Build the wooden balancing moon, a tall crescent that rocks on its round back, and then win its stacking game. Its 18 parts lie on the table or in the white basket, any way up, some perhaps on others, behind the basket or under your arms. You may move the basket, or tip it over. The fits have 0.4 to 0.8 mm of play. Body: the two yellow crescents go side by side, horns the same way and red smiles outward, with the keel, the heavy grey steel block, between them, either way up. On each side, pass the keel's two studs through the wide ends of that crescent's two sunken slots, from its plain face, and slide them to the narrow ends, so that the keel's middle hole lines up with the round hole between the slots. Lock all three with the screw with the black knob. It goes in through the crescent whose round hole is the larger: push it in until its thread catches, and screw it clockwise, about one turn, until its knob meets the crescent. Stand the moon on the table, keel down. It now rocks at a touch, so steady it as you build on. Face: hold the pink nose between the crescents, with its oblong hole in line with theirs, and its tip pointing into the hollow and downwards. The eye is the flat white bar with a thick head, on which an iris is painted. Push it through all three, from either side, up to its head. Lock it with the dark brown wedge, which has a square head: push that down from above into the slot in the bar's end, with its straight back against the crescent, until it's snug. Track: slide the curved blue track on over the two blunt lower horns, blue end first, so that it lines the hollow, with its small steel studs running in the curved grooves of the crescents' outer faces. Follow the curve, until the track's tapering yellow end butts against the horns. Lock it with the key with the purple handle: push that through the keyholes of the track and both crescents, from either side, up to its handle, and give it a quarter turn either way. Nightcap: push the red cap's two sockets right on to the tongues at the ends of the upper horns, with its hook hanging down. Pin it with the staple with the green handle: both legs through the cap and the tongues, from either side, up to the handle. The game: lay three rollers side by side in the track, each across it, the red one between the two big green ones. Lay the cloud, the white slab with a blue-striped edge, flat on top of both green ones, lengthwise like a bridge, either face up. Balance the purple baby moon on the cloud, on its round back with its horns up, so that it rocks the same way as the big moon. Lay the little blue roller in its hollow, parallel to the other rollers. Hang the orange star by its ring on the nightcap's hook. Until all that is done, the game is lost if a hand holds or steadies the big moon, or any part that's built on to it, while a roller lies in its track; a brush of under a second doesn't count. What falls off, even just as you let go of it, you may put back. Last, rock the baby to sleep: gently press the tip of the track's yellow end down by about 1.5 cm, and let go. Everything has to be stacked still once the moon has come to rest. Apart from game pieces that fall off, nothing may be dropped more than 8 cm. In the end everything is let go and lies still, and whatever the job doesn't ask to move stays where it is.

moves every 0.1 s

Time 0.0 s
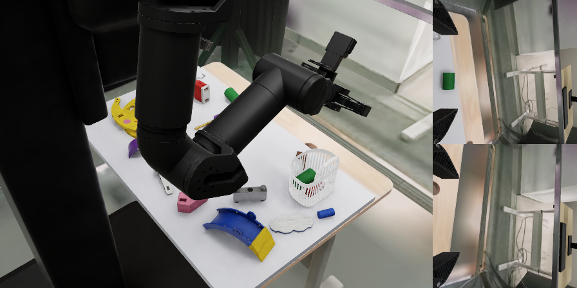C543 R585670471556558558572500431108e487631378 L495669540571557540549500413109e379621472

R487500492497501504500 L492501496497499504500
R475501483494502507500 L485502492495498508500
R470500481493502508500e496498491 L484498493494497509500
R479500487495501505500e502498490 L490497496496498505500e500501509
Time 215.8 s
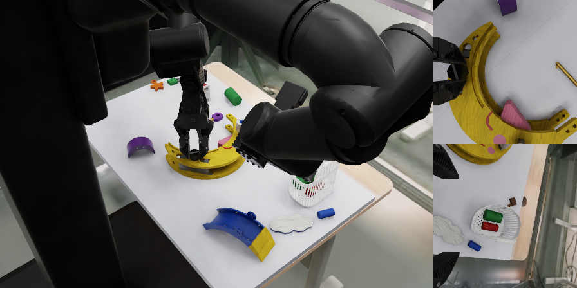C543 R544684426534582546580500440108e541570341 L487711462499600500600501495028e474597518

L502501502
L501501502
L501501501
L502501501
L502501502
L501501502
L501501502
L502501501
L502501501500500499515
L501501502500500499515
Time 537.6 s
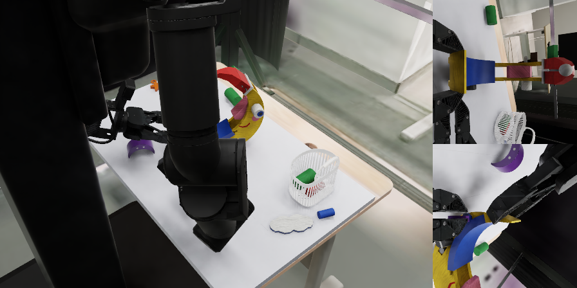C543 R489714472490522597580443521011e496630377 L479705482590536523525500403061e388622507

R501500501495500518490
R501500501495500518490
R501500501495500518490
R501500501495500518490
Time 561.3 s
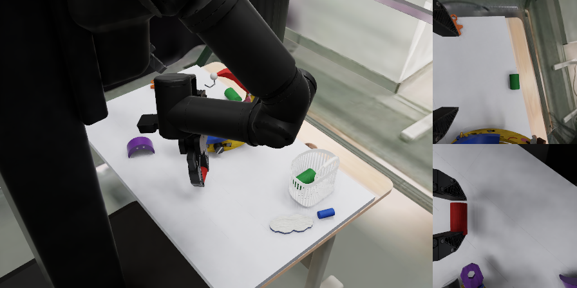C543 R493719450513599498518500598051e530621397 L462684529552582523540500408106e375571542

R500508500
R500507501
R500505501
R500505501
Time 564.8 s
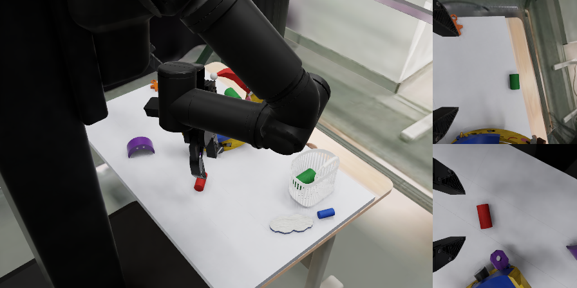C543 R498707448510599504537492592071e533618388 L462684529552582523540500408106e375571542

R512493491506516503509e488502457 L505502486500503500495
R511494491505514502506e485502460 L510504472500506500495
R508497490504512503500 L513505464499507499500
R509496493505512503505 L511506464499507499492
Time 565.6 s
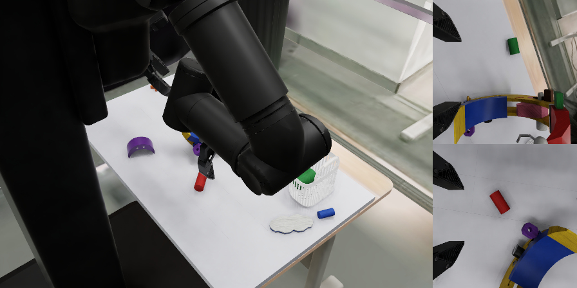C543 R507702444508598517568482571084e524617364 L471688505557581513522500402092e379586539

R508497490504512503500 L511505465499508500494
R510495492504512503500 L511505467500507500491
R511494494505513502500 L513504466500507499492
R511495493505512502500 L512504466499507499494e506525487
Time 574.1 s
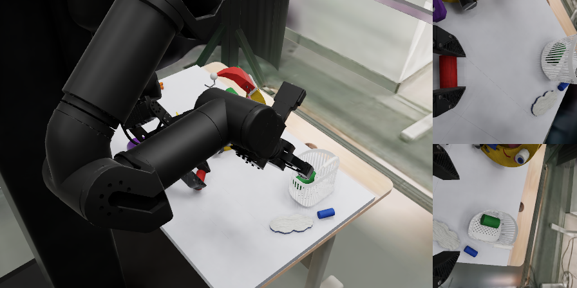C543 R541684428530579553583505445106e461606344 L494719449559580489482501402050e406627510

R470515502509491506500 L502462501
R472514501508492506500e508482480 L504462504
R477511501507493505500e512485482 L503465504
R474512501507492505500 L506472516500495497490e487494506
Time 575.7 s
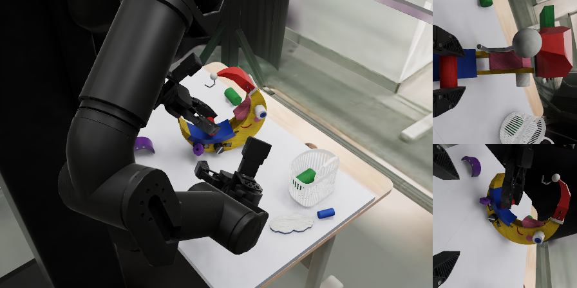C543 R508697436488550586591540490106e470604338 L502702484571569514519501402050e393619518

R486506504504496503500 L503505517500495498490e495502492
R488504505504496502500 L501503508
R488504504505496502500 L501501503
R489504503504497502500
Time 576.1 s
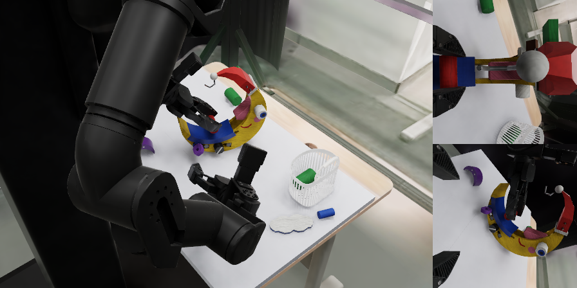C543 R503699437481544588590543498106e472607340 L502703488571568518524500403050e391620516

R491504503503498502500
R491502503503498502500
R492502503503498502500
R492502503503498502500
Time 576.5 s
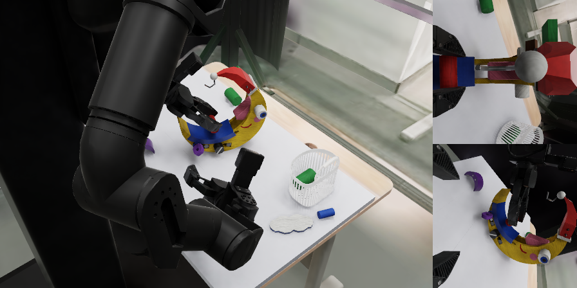C543 R500700437477540589589545503106e472609342 L502703488571568518524500403050e391620516

R493502503503498502500
R495501502
R498501501
R498500501
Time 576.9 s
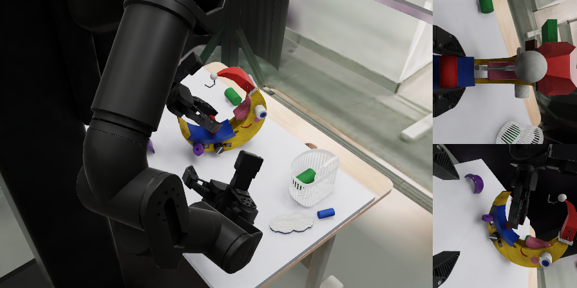C543 R499701438475538589589546506106e473611344 L502703488571568518524500403050e391620516

R498499501
R498499501
R498499501
R498499501
R498499501
R498500501
R498500501
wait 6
L500503500
L501506500
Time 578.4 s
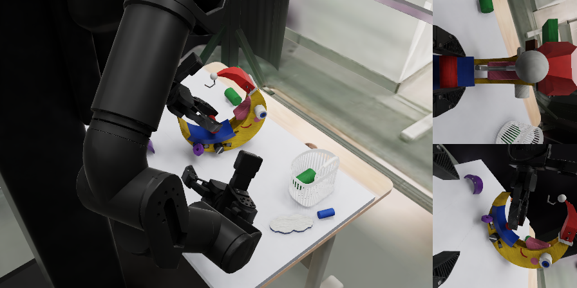C543 R498701438475537589588546506106e473611344 L503703488572568518524500403050e392620515

L500508500
L500507500
L500507499
L500507499
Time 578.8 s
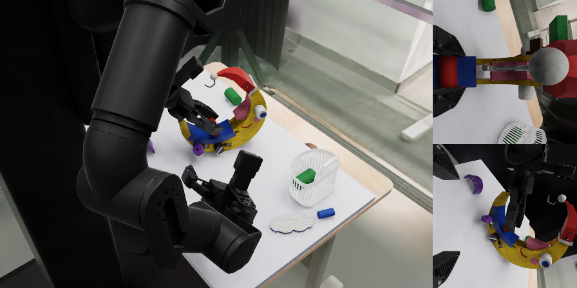C543 R498701438475537589588546506106e473611344 L503706488572568518524500403050e392621514

L499504499
L499502499
hold
hold
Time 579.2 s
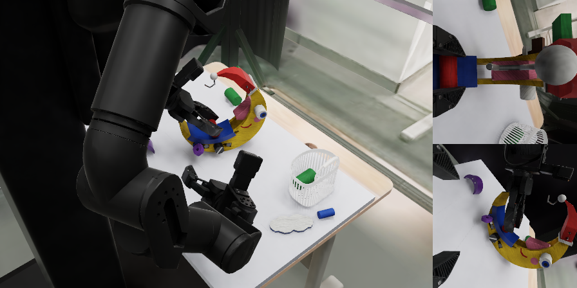C543 R498701438475537589588546506106e473611344 L503707488572568518524500403050e393621514

L499500499500500500519
L499500499500500500519
L499500500500500500517
L499500500500500500507
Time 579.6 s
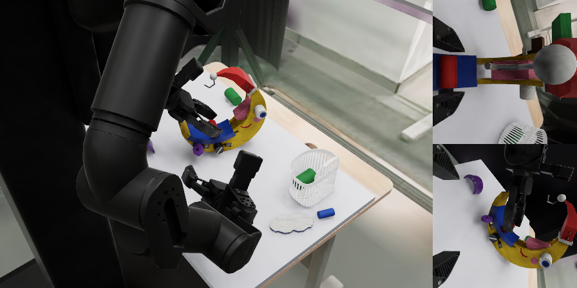C543 R498701438475537589588546506106e473611344 L503707488572567518524500403067e393621514

hold
hold
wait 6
L492493498
L484485496
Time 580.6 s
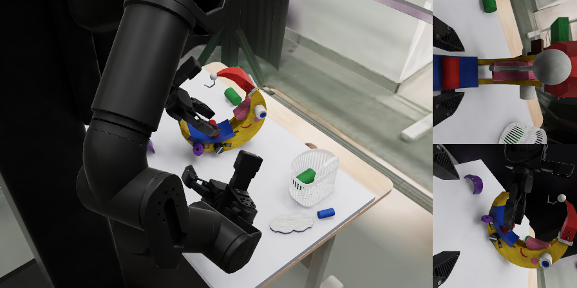C543 R498701438475537589588546506106e473611344 L501705488572567518524500403068e391620515

L471473492
L463465489
L475478491
L492493495
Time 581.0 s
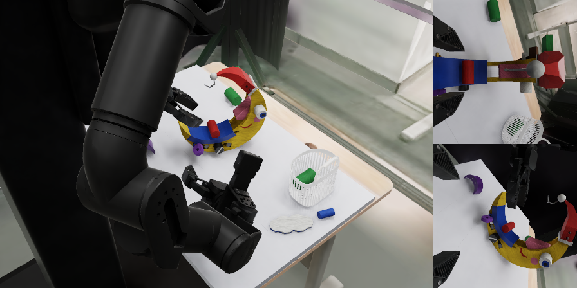C543 R498701438475537589588546506106e473611344 L490696485572568518524500403068e383613519

hold
hold
hold
L507503513499499500500
L513506527498497499500
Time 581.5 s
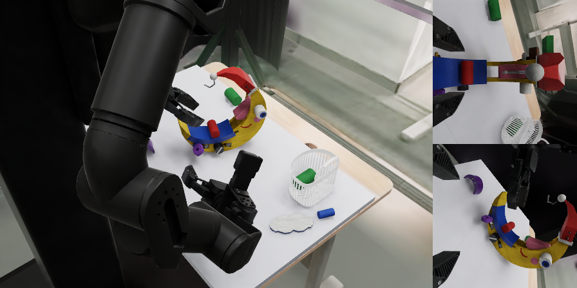C543 R498701438475537589588546506106e473611344 L491696485571568517524499403068e383613519

L515506535499496498500
L514506534499497498500
L515507535499497498500
L514506534499496499500
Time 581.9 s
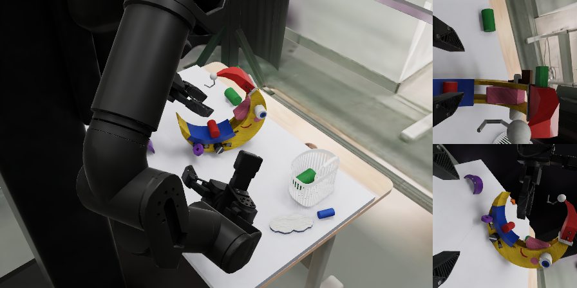C543 R498701438475537589588546506106e473611344 L497699500572567519529495404068e385612522

L514506533498496501500
L516506534498497502500
L515505531499497501500e507503501
L515505530499496503512e509505501
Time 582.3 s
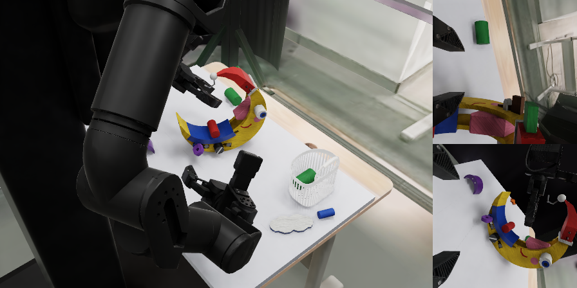C543 R498701438475537589588546506106e473611344 L502701511570568520533494406068e388613524

L514508530497496507512
L515504528498497505509
L517502530498497506517
L515507530497497511515
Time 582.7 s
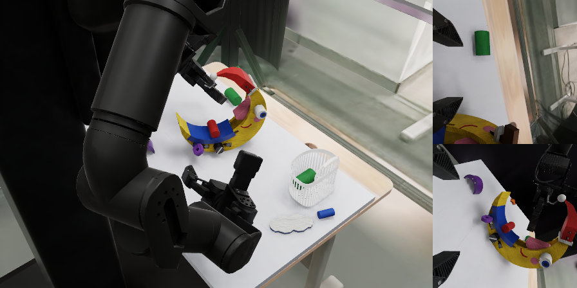C543 R498701438475537589588546506106e473611344 L505706523559578519538493408086e395614527

L516501528499497507511
L516501526499497507517
L511506523497497511514
L516501526498497509511
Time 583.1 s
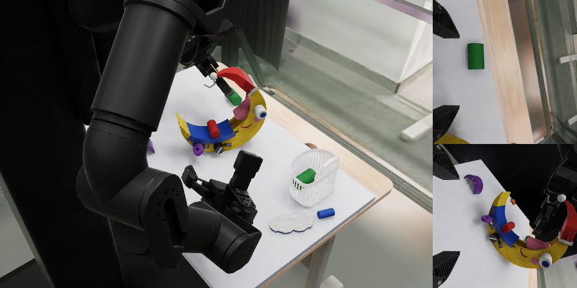C543 R498701438475537589588546506106e473611344 L510708532547586519543496410104e405615529

L512499517500499504505e517504500
L509500512499499503500e514504499
L506503510498498505500
L508501513499498504500
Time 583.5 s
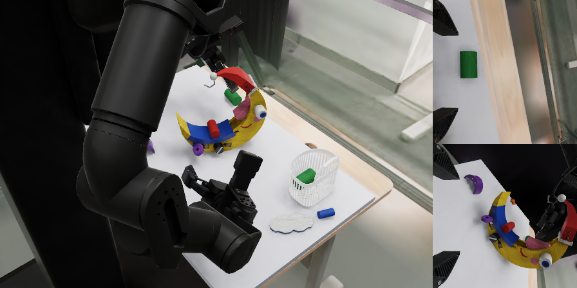C543 R498701438475537589588546506106e473611344 L512709538541590518545498410107e412616530

L508500510499499503500
L505501508499499503500
L506500507499499503500
L506501507
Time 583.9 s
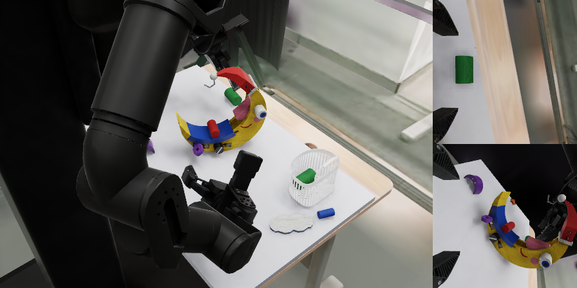C543 R498701438475537589588546506106e473611344 L514709541536591518546499411107e417616531

L506500507499499502500
L504501505
L505499502
L503499500
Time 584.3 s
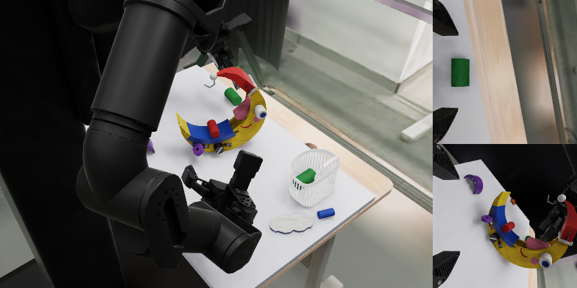C543 R498701438475537589588546506106e473611344 L514710543534592518546500411107e419616531

L502499499
L502499499
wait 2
L503506500500500501481
L503513501500500501481
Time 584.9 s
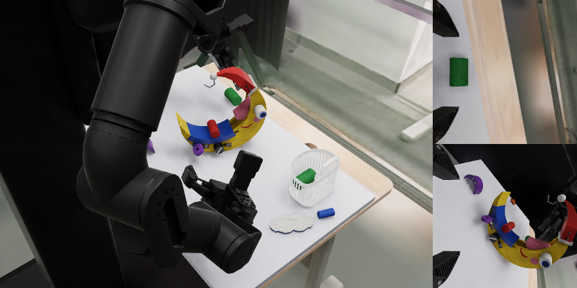C543 R498701438475537589588546506106e473611344 L515711543534592517546500411100e421616530

L503517501500500500470
L503517502500500500479
L503516501500500500488
L503513501
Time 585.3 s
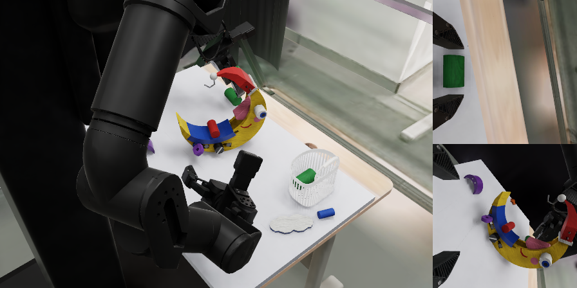C543 R498701438475537589588546506106e473611344 L517717543534592517546499411075e424617529

L501511501
L501506501
L501505501
L502506501
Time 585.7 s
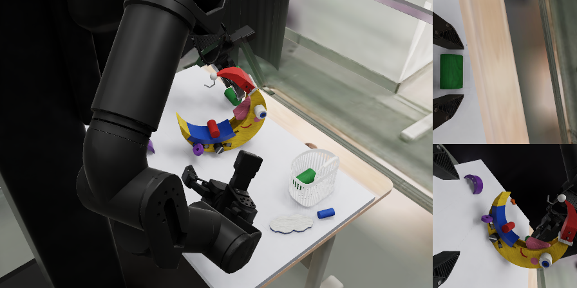C543 R498701438475537589588546506106e473611344 L517720544534592517547499412074e426618528

L502507501
L502507501
L502506501
L501504500
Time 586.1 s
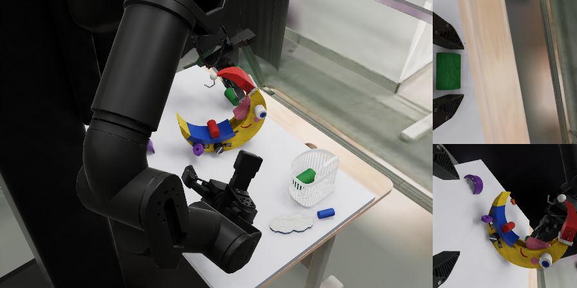C543 R498701438475537589588546506106e473611344 L518723544534592517547499412074e427618527

hold
hold
hold
L501500500501500500460
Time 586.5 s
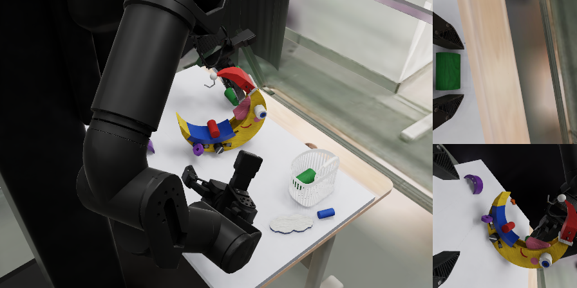C543 R498701438475537589588546506106e473611344 L518723544534592518547500412070e428618527

L500500500500500500460
L500500500500500500460
L499500500500500501460
L499500500500500501460
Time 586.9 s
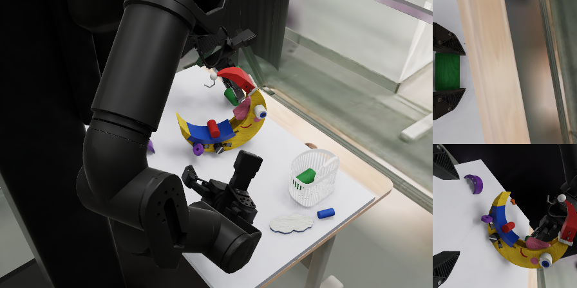C543 R498701438475537589588546506106e473611344 L518723544534592518547500411056e428618527

L500500500500500500460
hold
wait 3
L499485499
L498470499
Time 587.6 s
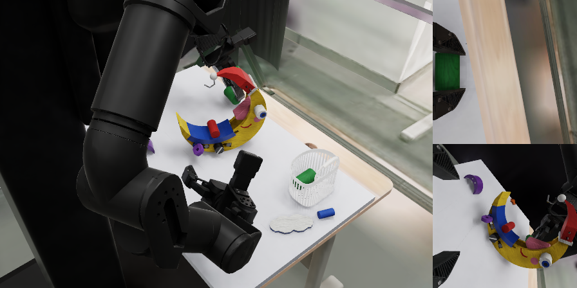C543 R498701438475537589588546506106e473611344 L517721544533593518547500411056e427618528

L493456498
L486451494
L483449491
L482448489
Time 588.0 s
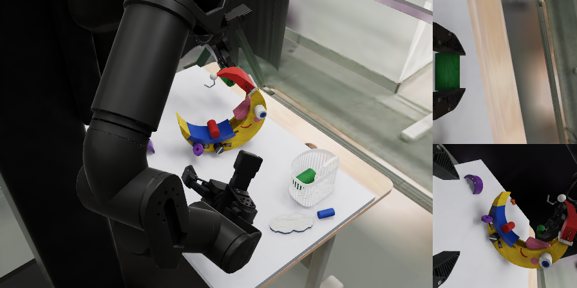C543 R498701438475537589588546506106e473611344 L513702541533593518547500412056e417615532

L481453484501501497490e468496500
L481460480501502496490e466498496
L481474472501503495490
L483482472503503493490
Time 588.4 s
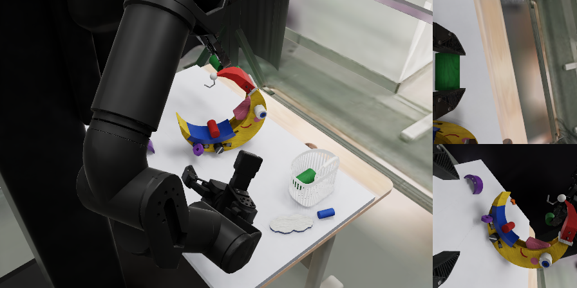C543 R498701438475537589588546506106e473611344 L505685533540590520545500411056e402613532

L484489472502503494490
L484494470502504494490
L485497468503504493490
L483500462502504493490
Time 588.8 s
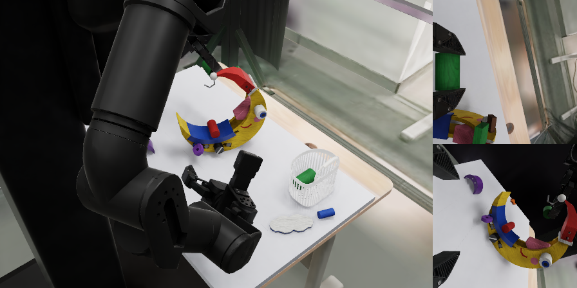C543 R498701438475537589588546506106e473611344 L500682521550584522540499408056e391611528

L488501473501503496490
L487501474501503496490
L488498471503504492490
L482501461502505493490
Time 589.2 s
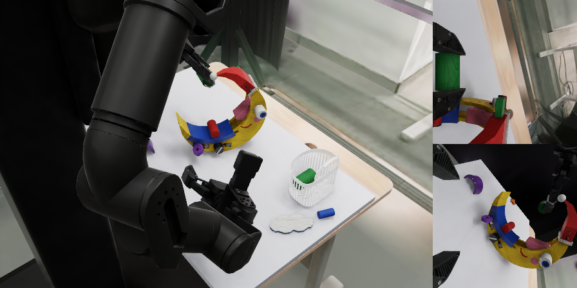C543 R498701438475537589588546506106e473611344 L496681511560577523536500407056e383609524

L486502472500503496490e483497487
L487501473500503496490e483498486
L488498471502503493490
L484501461502504493490
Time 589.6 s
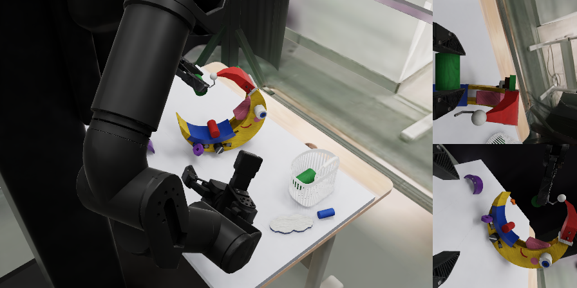C543 R498701438475537589588546506106e473611344 L492680500568570522531500405056e376608519

L487503474501503496490
L491507474500503496490
L496508472503503492490
L505518472501503494490
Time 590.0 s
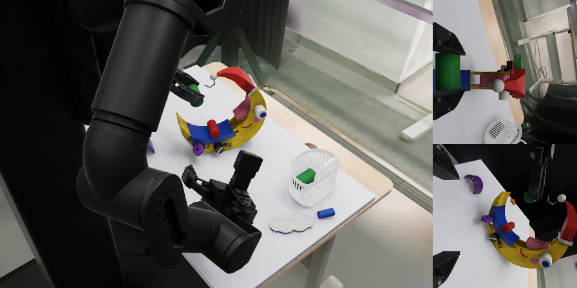C543 R498701438475537589588546506106e473611344 L491682489575562521527500404056e373609513

L515525482500502497490
L525523499
L528522506
L528520509
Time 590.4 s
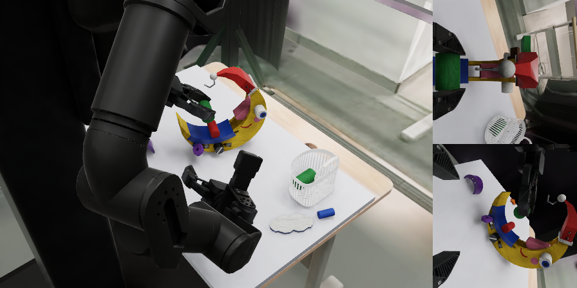C543 R498701438475537589588546506106e473611344 L500691487577561520525499403056e379617507

L519513507
L515511506
L515511506
L515510506
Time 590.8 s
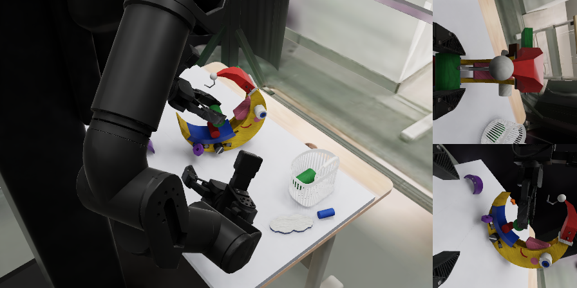C543 R498701438475537589588546506106e473611344 L506696489577561520525499403056e385621505

L512508505e508507492
L510507504e506506492
L507506503
L505506503
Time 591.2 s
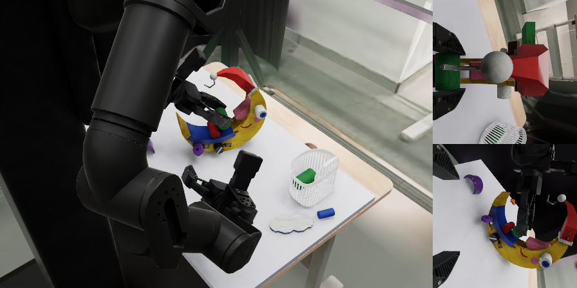C543 R498701438475537589588546506106e473611344 L509699489577561520525499403056e387623503

L507504503
L507503503
L507503503
L505502503
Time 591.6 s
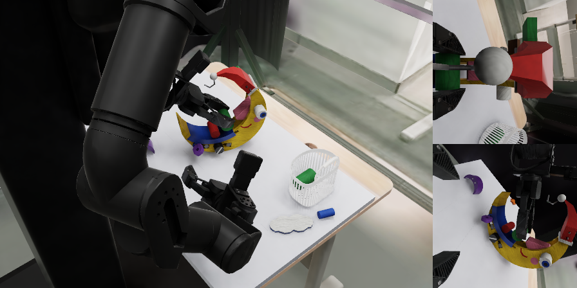C543 R498701438475537589588546506106e473611344 L511701490577561520525499403056e389624502

L503500502
L502500502
hold
hold
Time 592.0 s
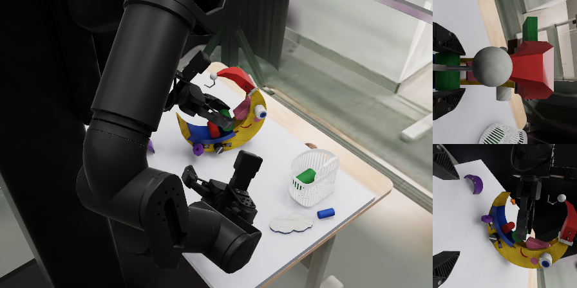C543 R498701438475537589588546506106e473611344 L512701490577561520526499403056e390624502

L501499501
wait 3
L499502500
L498505500
L496507499
L496506498
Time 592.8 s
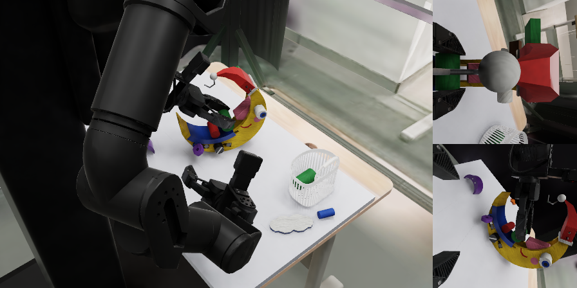C543 R498701438475537589588546506106e473611344 L512702491577560520526500403056e390625502

L496506497
L497507497
L497505497
L498503498
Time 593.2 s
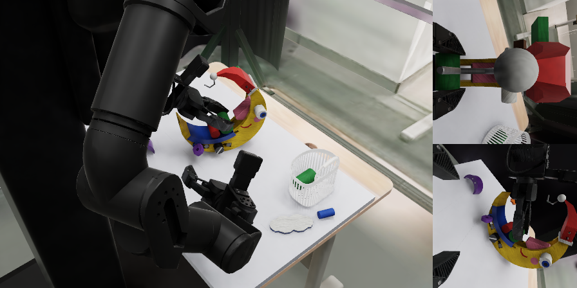C543 R498701438475537589588546506106e473611344 L511704491577560520526500403056e390625501

L499501498
L499501498
L499501498
L499501498
L499501498
L499501499
hold
L499501499500500501519
L499500499500500500519
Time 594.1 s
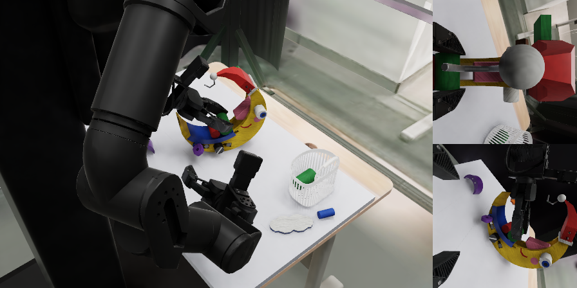C543 R498701438475537589588546506106e473611344 L510704490577561520526500403062e390625501

L500499500500500500517
L500499500500500500507
hold
hold
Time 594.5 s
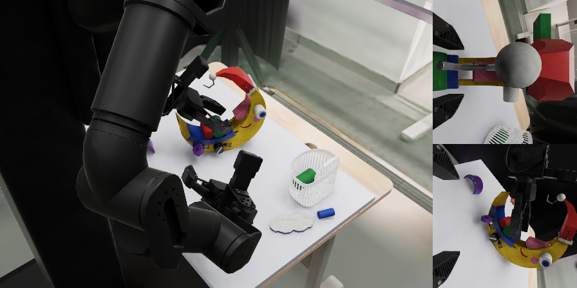C543 R498701438475537589588546506106e473611344 L510704490577561520526500403073e390625501

hold
hold
hold
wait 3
L491494498
